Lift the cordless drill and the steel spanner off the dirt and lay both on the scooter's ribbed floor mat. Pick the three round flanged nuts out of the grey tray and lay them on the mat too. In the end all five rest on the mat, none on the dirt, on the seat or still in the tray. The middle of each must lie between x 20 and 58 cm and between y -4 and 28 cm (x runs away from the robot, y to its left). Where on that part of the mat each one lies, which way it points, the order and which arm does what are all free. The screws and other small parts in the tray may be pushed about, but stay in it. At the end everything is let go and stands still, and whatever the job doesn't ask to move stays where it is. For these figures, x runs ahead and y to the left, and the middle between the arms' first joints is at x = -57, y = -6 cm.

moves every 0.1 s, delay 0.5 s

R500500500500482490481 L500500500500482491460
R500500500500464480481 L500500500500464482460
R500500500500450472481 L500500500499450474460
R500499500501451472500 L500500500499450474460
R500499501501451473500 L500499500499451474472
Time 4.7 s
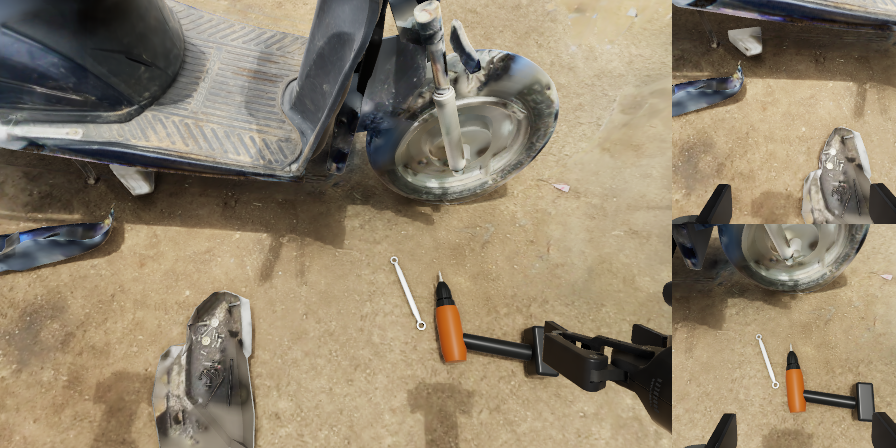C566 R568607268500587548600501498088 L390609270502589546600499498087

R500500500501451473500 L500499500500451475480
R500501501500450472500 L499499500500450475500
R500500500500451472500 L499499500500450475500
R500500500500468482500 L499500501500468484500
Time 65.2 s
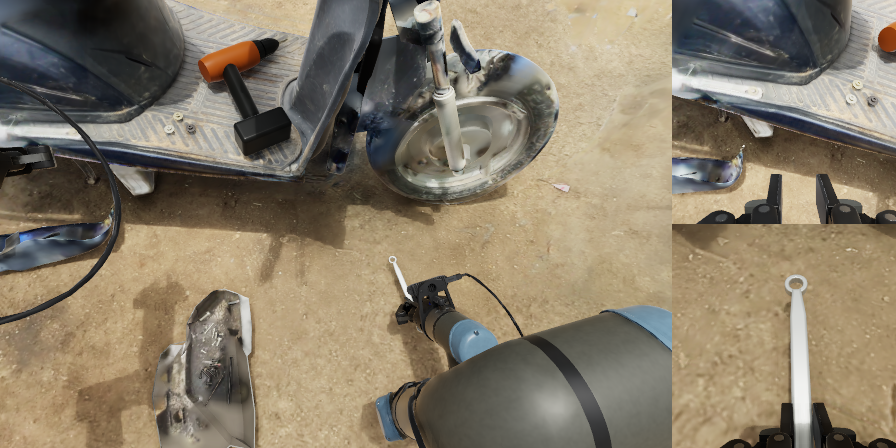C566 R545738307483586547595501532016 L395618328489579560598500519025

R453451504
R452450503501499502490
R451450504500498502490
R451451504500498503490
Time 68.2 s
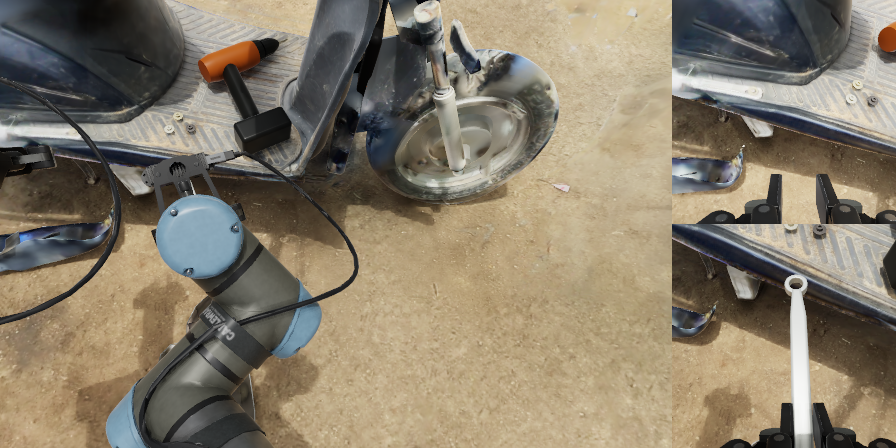C566 R442648320467583545590513542016 L395618328489579560598500519025

R485519573
R490523569
R495525564
R500525556
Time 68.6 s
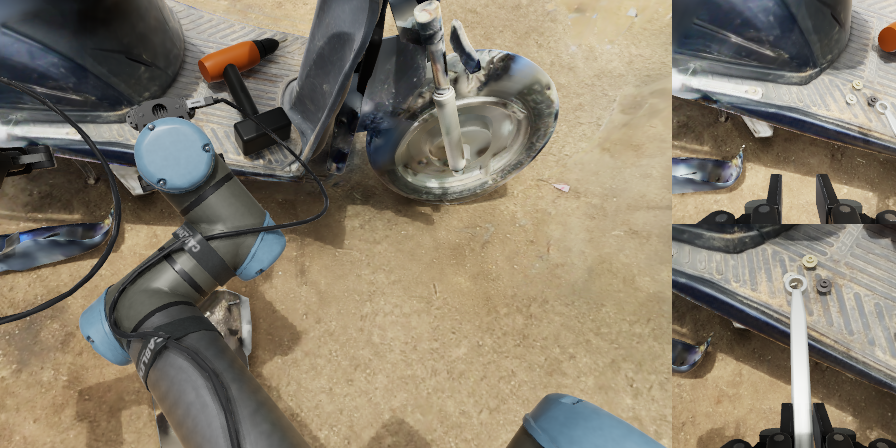C566 R432648344467583545590513542016 L395618328489579560598500519025

R503524548
R504521538
R504517528
R503511517
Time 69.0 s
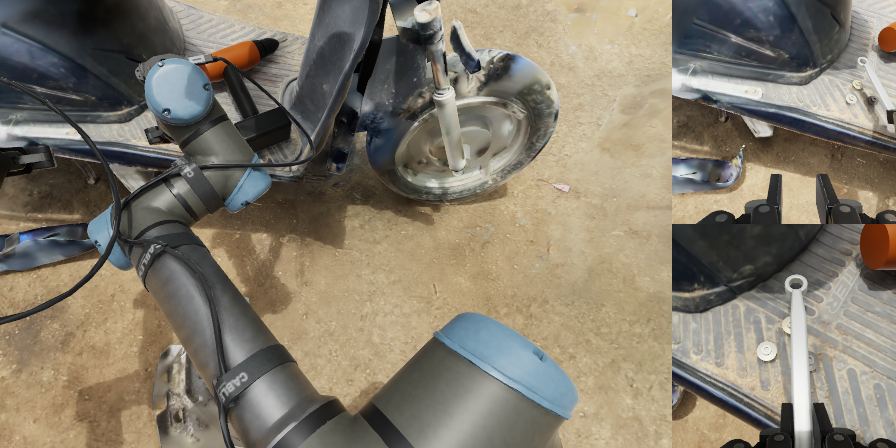C566 R428655370467583545590513542016 L395618328489579560598500519025

R502505507
R501505501
R501504500
R501504500
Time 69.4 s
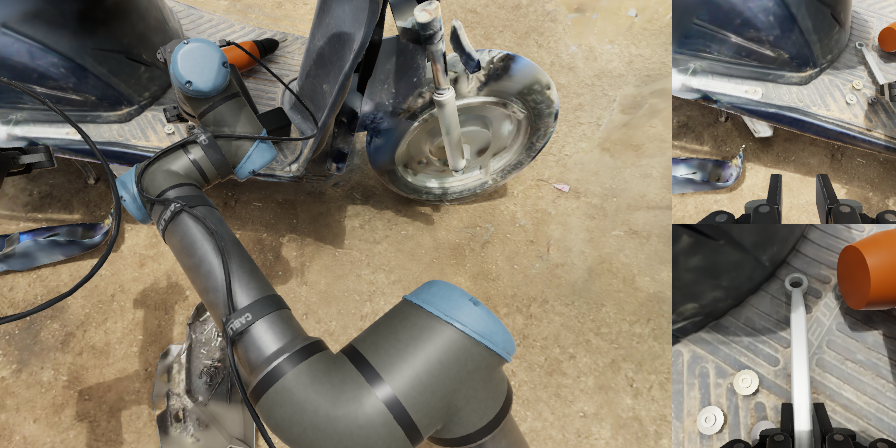C566 R429663386467583545590513542016 L395618328489579560598500519025

R501504500
R501504500
R501504500
R501504500
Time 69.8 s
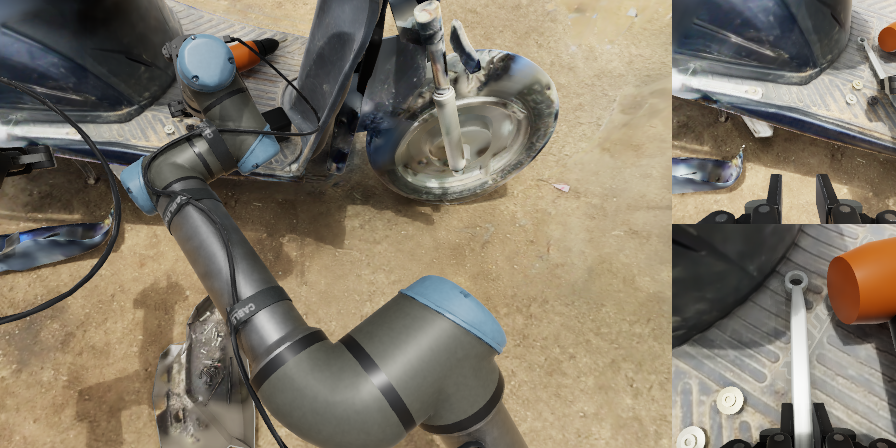C566 R429664389466583545590513542016 L395618328489579560598500519025

R501504500
R501503499499500500514
R501501499499500500514
R503489494499500500514
R505476490500500500506
R509462478
R512458470
R515457460
R517458457
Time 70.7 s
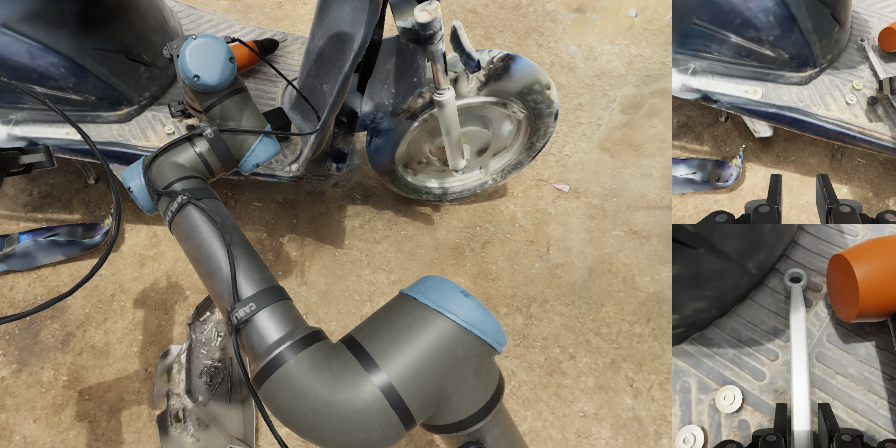C566 R430664389466583544590514542027 L395618328489579560598500519025

R517461454
R517461454
R517461454
R517461454
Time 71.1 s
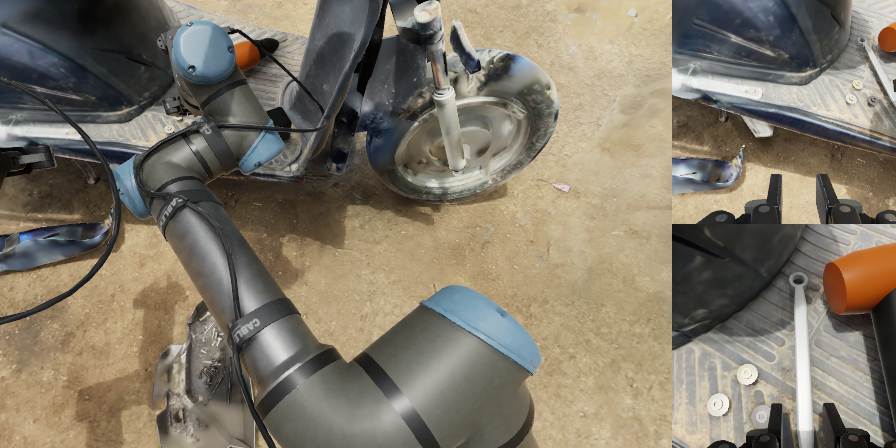C566 R433653381467583544590514542030 L395618328489579560598500519025

R511474471
R505488487
hold
hold
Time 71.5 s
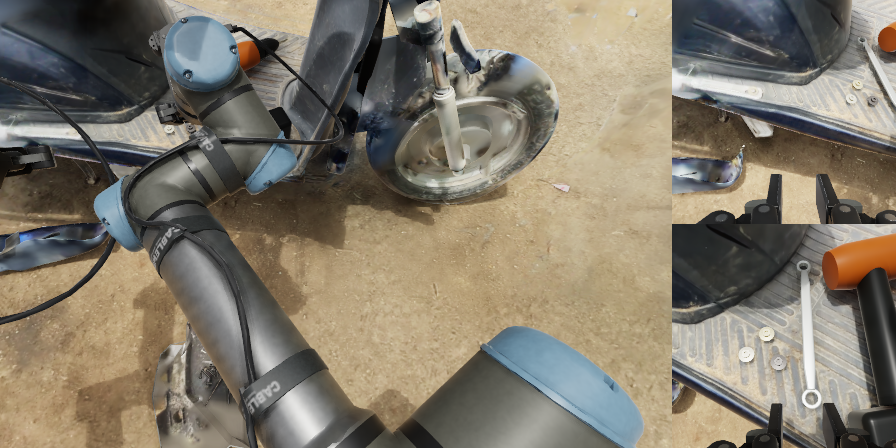C566 R439639365467583544590514542030 L395618328489579560598500519025

hold
hold
hold
hold
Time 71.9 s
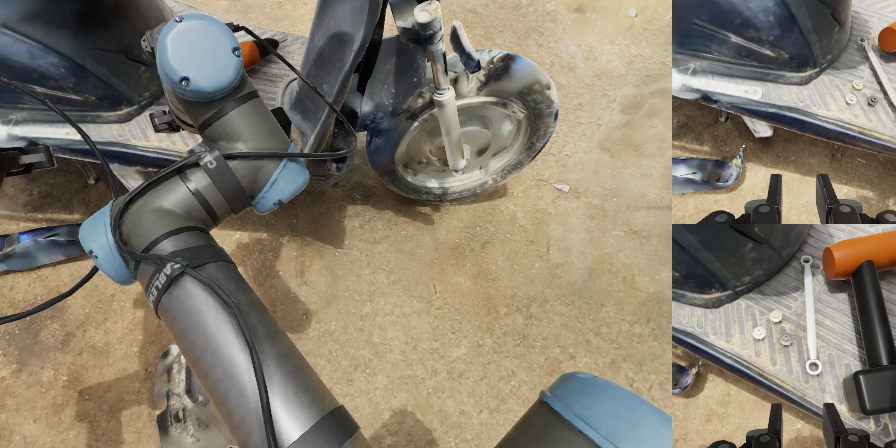C566 R443631356466583544590514542030 L395618328489579560598500519025

hold
hold
hold
hold
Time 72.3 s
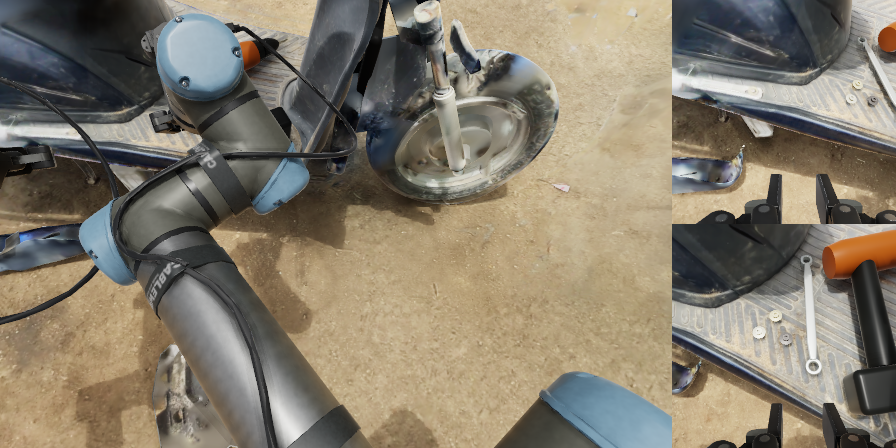C566 R443631356466583544590514542030 L395618328489579560598500519025

hold
hold
hold
hold
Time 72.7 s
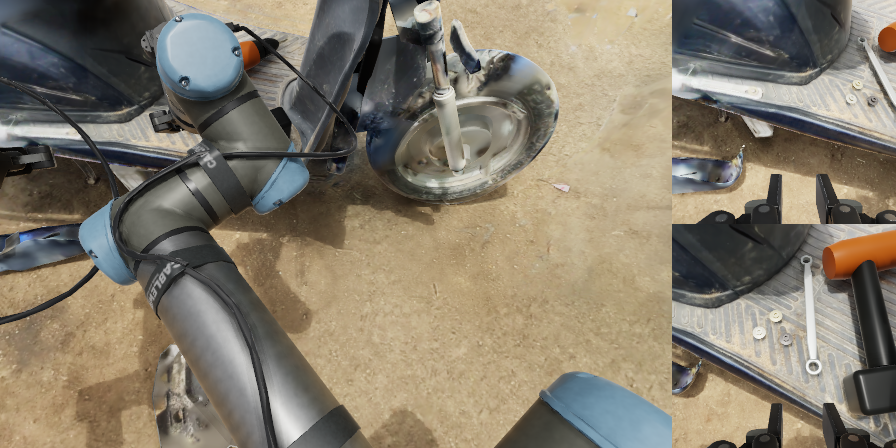C566 R443631356466583544590514542030 L395618328489579560598500519025

done
